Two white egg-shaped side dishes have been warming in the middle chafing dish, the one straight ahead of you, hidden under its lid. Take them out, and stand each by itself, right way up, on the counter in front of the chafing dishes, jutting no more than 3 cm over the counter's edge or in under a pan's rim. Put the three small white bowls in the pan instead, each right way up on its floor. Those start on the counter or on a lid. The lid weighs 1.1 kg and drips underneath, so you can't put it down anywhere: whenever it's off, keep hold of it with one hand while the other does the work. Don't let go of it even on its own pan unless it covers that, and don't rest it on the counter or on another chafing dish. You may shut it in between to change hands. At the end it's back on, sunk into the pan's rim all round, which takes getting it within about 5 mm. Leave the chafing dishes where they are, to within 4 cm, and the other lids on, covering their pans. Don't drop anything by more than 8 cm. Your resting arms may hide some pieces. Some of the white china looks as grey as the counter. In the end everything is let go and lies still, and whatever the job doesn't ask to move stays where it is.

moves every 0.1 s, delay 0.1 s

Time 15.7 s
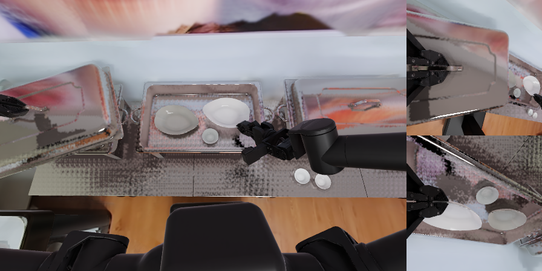C570 R531677325454570555471430565002e608568256 L359628317544589516532501405010e374588234

hold
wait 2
R501494494500499500498
R501489488500498500498
R503483473500496500498
R505480461500495500498
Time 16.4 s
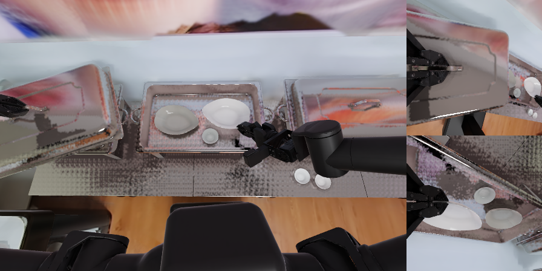C570 R531673319452569554469429564002e610565249 L359628317544589516532501405010e374588234

R505478449501494501498
R506477443501493501498e510479442
R507482439501493501498e500474443
R508486439501494500498
R510498438500495499498
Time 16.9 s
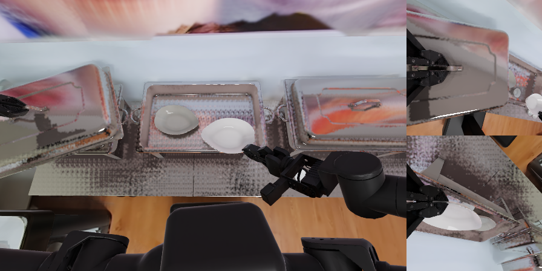C570 R532664289443567547462428558002e613556227 L359628317544589516532501405010e374588234

R511506438500495500498
R511521442499496500498
R511533448499497499498
R510547463498498500498e556564480
R505554476500499502498e551572505
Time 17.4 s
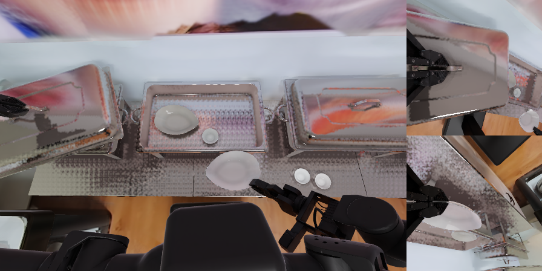C570 R537675264438567542455426550002e615560217 L359628317544589516532501405010e374588234

R507563488498498502498
R507567496497496501498
R507565508499495500498
R505562513500495501498
R503552511500497501498
